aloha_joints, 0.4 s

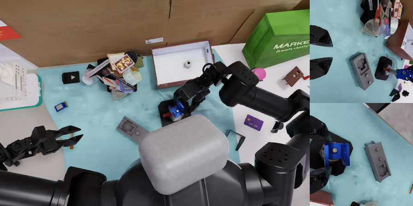R joints -34 -52 52 -130 3 33 81, 268 -79 152, -28 43 -86, 87 49 -3, 52. L joints 41 120 -47 -101 56 -56 -17, 204 364 132, 20 -71 -68, -92 -38 12, 21. Camera 139 44 1116, 16 -2 -99, -12 -99 0
[0.711, 2.097, -0.827, -1.762, 0.985, -0.984, -0.297, 0.23, -0.588, -0.916, 0.915, -2.266, 0.052, 0.584, 1.414, 0.57]

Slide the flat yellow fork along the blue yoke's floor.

[0.657, 2.197, -0.997, -1.702, 1.073, -0.886, -0.311, 0.24, -0.588, -0.916, 0.915, -2.266, 0.052, 0.584, 1.414, 0.13]
